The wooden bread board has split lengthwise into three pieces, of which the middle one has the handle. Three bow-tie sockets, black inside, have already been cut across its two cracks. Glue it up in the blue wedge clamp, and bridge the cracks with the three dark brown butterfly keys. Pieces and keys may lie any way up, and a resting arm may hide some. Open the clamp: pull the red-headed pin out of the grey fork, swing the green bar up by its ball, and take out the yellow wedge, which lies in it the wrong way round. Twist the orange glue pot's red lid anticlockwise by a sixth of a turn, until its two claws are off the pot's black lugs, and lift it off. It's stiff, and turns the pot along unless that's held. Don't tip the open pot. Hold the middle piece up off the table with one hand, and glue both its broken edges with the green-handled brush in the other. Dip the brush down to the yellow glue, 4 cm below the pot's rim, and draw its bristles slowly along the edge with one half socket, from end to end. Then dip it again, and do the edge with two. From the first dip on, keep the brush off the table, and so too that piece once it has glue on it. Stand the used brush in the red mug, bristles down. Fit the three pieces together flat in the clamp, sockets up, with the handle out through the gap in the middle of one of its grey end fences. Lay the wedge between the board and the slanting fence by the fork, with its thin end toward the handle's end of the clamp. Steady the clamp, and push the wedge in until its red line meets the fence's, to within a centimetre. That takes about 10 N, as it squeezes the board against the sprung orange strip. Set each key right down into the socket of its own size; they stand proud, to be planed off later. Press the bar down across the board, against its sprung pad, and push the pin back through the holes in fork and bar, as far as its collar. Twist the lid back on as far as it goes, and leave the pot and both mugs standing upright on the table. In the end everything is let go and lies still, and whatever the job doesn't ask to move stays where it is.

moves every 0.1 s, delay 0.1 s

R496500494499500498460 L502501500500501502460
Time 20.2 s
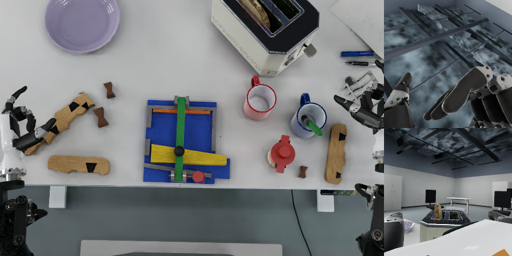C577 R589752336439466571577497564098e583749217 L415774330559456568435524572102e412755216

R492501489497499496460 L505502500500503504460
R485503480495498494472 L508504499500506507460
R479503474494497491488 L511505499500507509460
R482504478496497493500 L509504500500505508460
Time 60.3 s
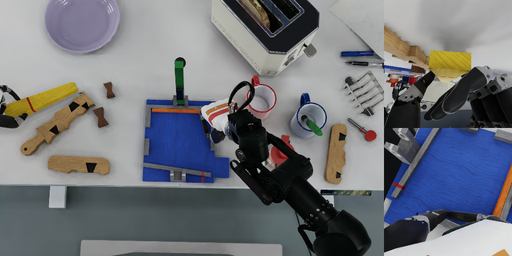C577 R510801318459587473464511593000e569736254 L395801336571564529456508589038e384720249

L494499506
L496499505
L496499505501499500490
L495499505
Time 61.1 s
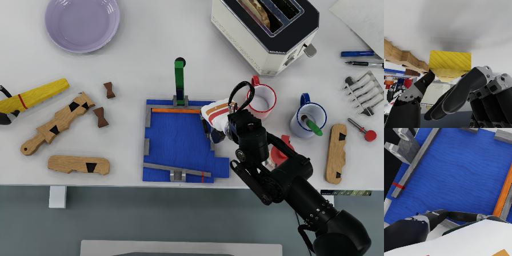C577 R510801318459587473464511593000e569736254 L390802338569566531453508588038e387722251

L502498502
L502498502
L501498502
L501498502
L501498502
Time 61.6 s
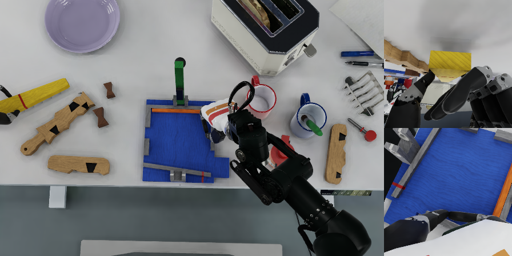C577 R510801318459587473464511593000e569736254 L390802338569566531453508588038e387722251

hold
hold
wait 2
L501504500
L501508500
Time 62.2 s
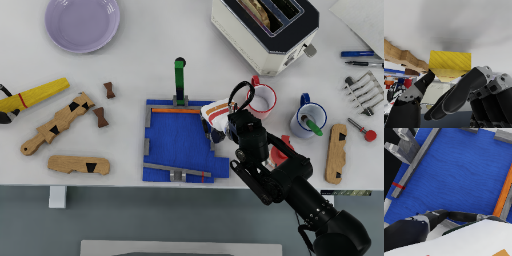C577 R510801318459587473464511593000e569736254 L390802339569566531454507588038e387722251

L499507499
L498506499
L498507499
L500509498500499500490
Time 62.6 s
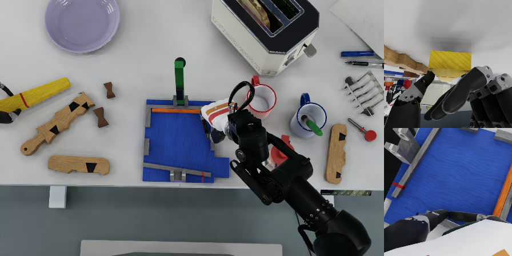C577 R510801318459587473464511593000e569736254 L390804339569566531454507588038e389724252

L499509498
L499508498
L499507498
L499505498499499499522
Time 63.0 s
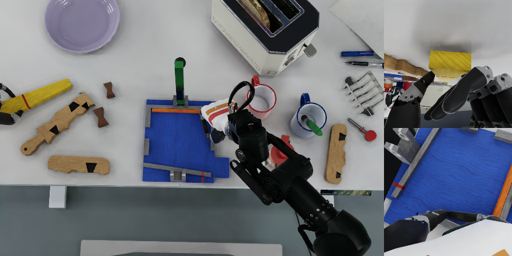C577 R510801318459587473464511593000e569736254 L391807339568566532453506588038e392726253

L499503499499499499522
L498501499500500500518
L499501498500500500506
L499501498
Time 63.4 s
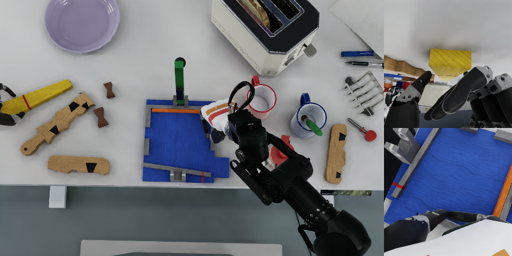C577 R510801318459587473464511593000e569736254 L391807339569565532453507588049e393727253

L499502498
L499501499
hold
hold
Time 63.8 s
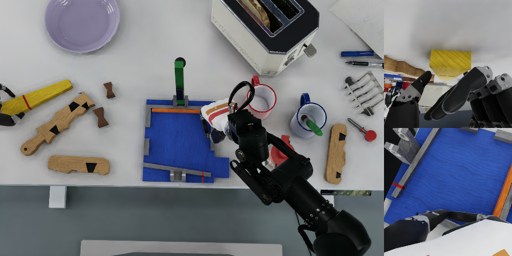C577 R510801318459587473464511593000e569736254 L390807339569565532453507588049e392727253

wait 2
L499496499
L498491499
L500485494500502501500
L506481489501504501500
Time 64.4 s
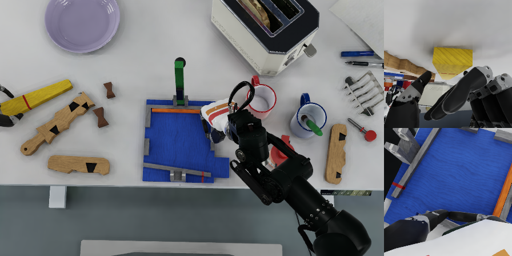C577 R510801318459587473464511593000e569736254 L390805338569565531453507588049e389724251

L514485481502508500507
L520491475502510500507
L517496477501508501505
L518498477502508501500
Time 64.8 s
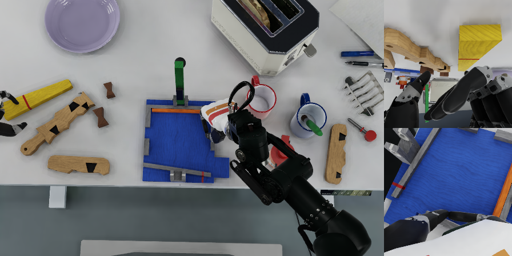C577 R510801318459587473464511593000e569736254 L396799330572565526463504593052e381717245

L521500474502510501500
L523501472502511501500
L515500482501507500500
L516502481501507500500
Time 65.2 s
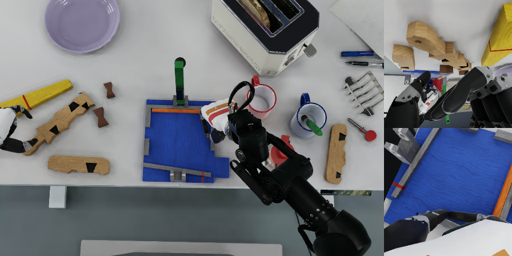C577 R510801318459587473464511593000e569736254 L404799321574565519476500597052e377714241

L521502476503510501500
L524503472502511501500
L515502481501507500500
L512502485501506500500e497504490
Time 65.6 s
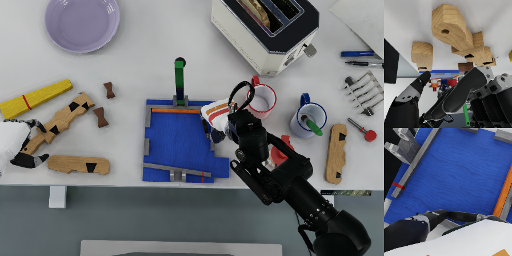C577 R510801318459587473464511593000e569736254 L412799312575565511488497599052e375714238

L512503484502506501500e497506489
L511502486502505500500
L509502489501504500500
L508501491501504500500
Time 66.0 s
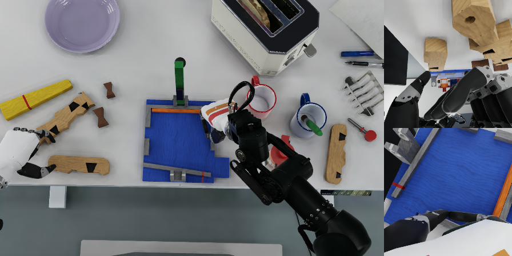C577 R510801318459587473464511593000e569736254 L417800306576565506497494600052e375715235

L505502492
L504502494500502501500e499505492
L504502494501502501500e499506491
L504501495501501500500
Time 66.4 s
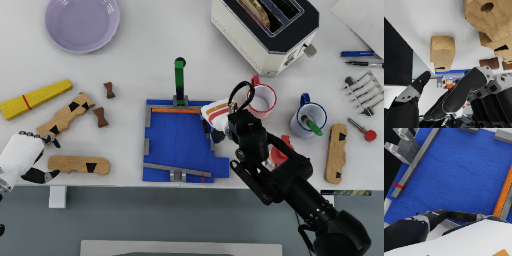C577 R510801318459587473464511593000e569736254 L419800303576565504501493600052e374716234

L505502495500502500500
L505501495501502500500
L504501496
L502502497
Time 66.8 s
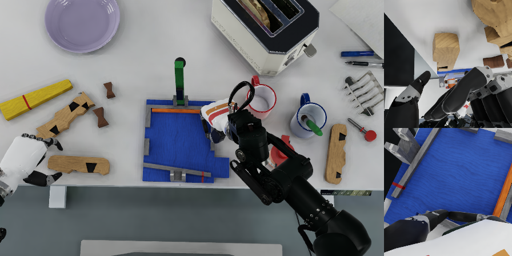C577 R510801318459587473464511593000e569736254 L421801302576565503503491600052e374717232

Le500504495
Le500504495
hold
hold
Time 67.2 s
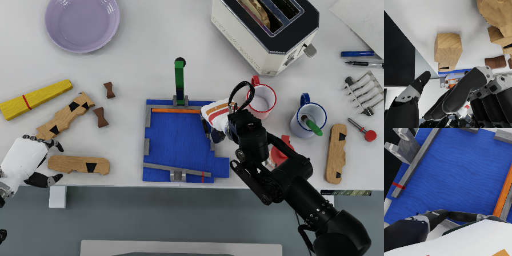C577 R510801318459587473464511593000e569736254 L421801301576565503503492600052e374718231

hold
hold
hold
hold
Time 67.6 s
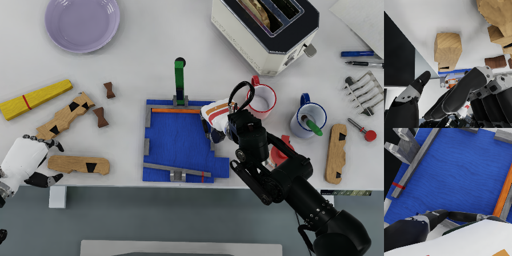C577 R510801318459587473464511593000e569736254 L421801301576565503503491600052e374718231

hold
L501505500
L502510501
L502511500
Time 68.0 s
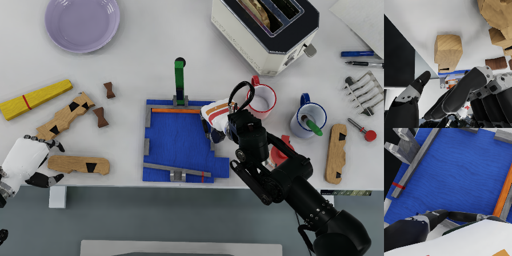C577 R510801318459587473464511593000e569736254 L422802301576565503503492600052e375719232

L502509500
L502508499
L502508499e504511494
L501508499e504512492
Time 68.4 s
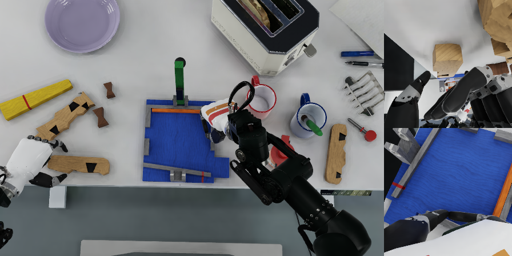C577 R510801318459587473464511593000e569736254 L423806301576565503504491600052e376722232

L500507500
L501507500
L501504500500501500460
L500501500500501500460
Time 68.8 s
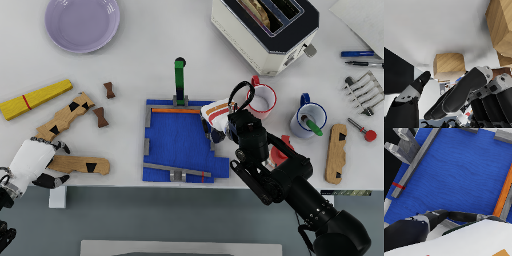C577 R510801318459587473464511593000e569736254 L424809301576565503504492600046e378725230

L499500500500500500464
L499500500500500500464
L499500500500500500464
hold
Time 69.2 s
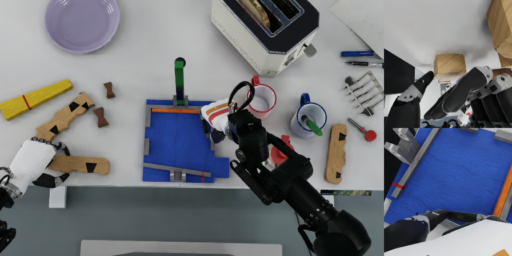C577 R510801318459587473464511593000e569736254 L424809301576565502504492600041e378725230

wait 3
L500495500
L500491500
L507485503
L513479506502501500490
L521478513503502500490
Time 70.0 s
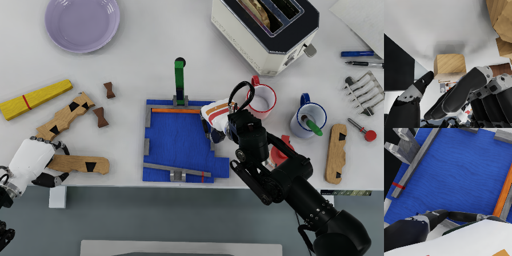C577 R510801318459587473464511593000e569736254 L425805301576565502504492600041e377723230

L525482519e503503506
L522486517e504506504
L523491518501499500490
L526495521
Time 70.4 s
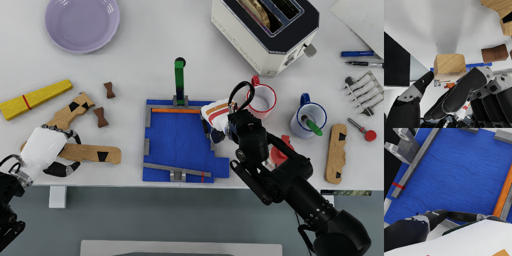C577 R510801318459587473464511593000e569736254 L433799307575566503504491599041e378724233

L532494522501499500490
L531497520
L533499517500499500490
L533500516
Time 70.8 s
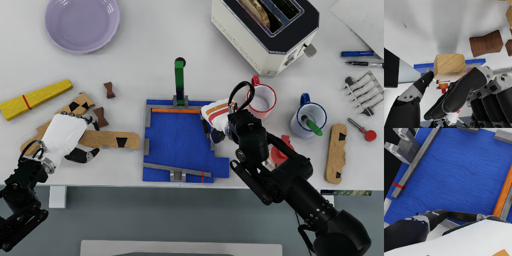C577 R510801318459587473464511593000e569736254 L445798315574567505502491600041e383728239

L521500510
L521500509
L528501511
L537499512500500499490
